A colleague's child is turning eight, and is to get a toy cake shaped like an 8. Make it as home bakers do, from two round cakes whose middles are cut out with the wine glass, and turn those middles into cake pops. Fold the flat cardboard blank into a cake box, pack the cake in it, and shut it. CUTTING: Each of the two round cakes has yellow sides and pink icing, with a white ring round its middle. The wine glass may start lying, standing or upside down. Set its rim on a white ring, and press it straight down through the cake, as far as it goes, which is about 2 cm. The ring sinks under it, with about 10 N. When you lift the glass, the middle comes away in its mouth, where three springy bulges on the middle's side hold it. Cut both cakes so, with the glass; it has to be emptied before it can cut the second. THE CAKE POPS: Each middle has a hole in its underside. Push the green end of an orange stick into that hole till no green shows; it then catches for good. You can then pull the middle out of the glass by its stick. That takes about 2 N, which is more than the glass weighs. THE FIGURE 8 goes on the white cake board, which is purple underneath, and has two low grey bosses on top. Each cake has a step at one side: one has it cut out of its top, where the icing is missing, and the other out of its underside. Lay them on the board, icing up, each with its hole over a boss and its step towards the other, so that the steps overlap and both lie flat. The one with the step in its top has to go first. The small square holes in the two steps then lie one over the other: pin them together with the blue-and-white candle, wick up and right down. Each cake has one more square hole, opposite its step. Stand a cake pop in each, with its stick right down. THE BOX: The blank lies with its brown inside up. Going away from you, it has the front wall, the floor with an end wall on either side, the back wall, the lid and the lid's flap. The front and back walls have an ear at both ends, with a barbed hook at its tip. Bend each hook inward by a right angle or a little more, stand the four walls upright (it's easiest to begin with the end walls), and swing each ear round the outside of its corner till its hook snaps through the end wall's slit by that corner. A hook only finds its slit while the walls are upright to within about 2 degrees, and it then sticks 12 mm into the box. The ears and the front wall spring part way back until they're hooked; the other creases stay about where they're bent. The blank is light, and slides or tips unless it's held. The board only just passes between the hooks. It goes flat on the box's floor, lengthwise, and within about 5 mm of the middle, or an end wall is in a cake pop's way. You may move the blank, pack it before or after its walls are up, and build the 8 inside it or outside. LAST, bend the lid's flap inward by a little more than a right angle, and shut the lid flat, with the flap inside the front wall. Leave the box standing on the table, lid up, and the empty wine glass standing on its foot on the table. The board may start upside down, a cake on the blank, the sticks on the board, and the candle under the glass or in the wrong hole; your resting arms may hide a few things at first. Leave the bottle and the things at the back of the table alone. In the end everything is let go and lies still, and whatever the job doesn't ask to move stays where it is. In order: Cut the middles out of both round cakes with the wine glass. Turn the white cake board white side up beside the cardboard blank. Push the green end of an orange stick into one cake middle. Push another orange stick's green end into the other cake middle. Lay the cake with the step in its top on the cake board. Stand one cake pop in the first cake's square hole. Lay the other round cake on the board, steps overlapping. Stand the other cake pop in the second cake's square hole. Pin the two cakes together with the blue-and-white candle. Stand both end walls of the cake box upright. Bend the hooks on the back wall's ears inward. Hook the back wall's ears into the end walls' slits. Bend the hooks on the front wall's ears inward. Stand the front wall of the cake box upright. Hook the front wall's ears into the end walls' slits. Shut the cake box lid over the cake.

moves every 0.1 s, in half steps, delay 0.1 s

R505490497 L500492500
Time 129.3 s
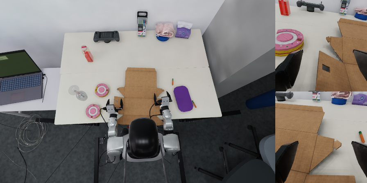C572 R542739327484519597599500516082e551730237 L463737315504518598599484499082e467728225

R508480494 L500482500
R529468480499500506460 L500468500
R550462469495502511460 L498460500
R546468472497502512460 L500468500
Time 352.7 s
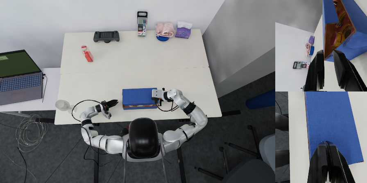C572 R524717309434575505508500600000e581684273 L469724307590517540500592461014e434709253

L496494501
L498494501
L498496501
hold
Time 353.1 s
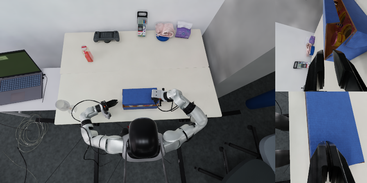C572 R523718309434575505508501600000e581684273 L469723308590517540500592462014e434709253

hold
hold
hold
R508516502500496500500 L497500497488492497540
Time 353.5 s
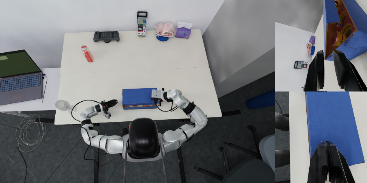C572 R523718309434575505508501600000e581684273 L469723308590517541500592462014e434708252

R514534501 L491500496477482495540
R513542499 L489498493469476493533
R509538496 L492496498467476490513
R506538493 L492494500468474488500
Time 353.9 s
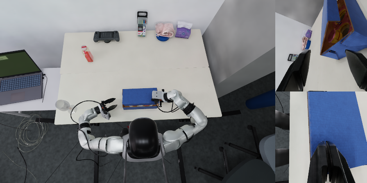C572 R524722308432574503505501600000e582686272 L466724306586521547506586450058e431704247

R506544491 L490496500468474488500
R508546492 L490496498467474490500
R508546494 L490494500469474491500
R507542497 L488494499469474491500
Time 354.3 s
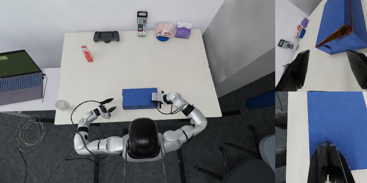C572 R524728307432573503505500600000e582688270 L464724305579528554518574435060e428696241

R507538497 L488494499469474491500
R507526497 L488494499469474491500
R507518497 L488494499469474491500
R507514497 L493494503481482492500
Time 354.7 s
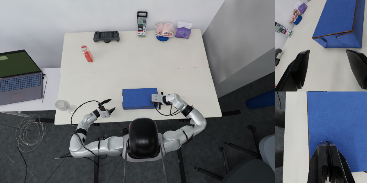C572 R524731307432573503505500600000e582690270 L461724303571538560534556424060e426686239

R507514497 L497492505495490495500
R507512497 L499494506
R507510497
R507484497
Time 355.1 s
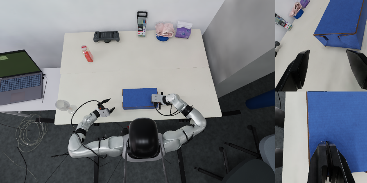C572 R524732307432573503505500600000e583690270 L461723304569538562538553424060e426682239

R504458499
R533450500498500500540
R547450501501498504540
R561460504503498505540
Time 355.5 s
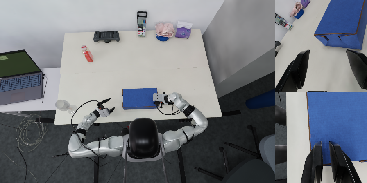C572 R529728307435576503507502600019e583687269 L460723304569537562539553425060e426683239

R536468504503496507530
R527470506504496507517
R527474506505496505507
R532476505505500503500
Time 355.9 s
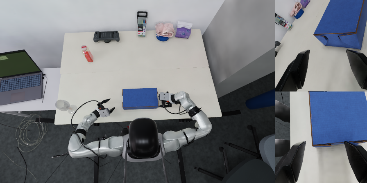C572 R537725307435576502506503600058e586683265 L461723304569538562538553425060e426683239

R523476505505498505500
R519478505505498505500
R515478506505498505500
R513480505
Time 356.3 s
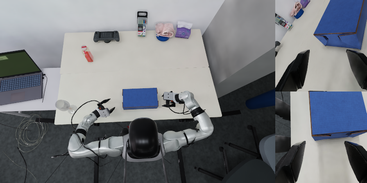C572 R542724307434575502506502600059e586682262 L461723304569538562538553425060e426683239

R511480505
R511482505
R511482505
R505484503
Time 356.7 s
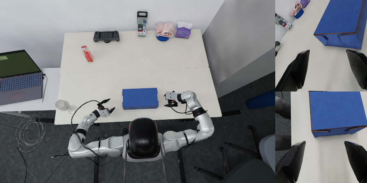C572 R545723307434575503506502600059e587681261 L461723304569538562538553425060e426683239

R501486504
R497486503
R497486503
R495486503
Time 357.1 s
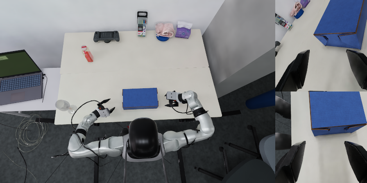C572 R546722307434575503507502600059e587681261 L461723304569538562538553425060e426683239

R495486503
R497490503
R498494501
R500496502
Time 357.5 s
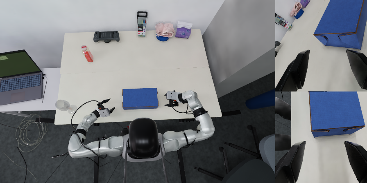C572 R545721307433574503506501600059e587680261 L461723304569538562538553425060e426683239

hold
hold
hold
hold
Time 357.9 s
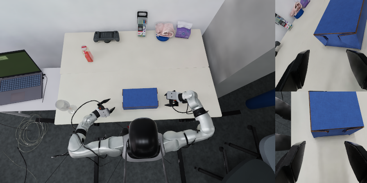C572 R545721308433574503506501600059e587680261 L461723304569538562538553425060e426683239

hold
hold
hold
hold
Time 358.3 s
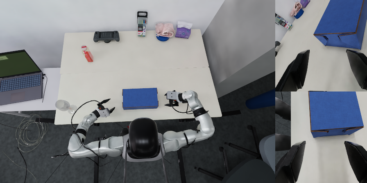C572 R545721308433574504506501600059e587680261 L461723304569538562538553425060e426683239

hold
hold
hold
hold
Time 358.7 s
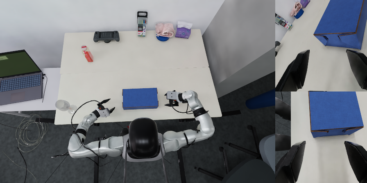C572 R545721308433574504506501600059e587680261 L461723304569538562538553425060e426683239

hold
hold
hold
hold
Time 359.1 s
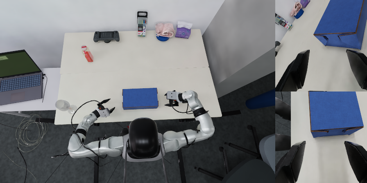C572 R545721308433574504506501600059e587680261 L461723304569538562538553425060e426683239

done
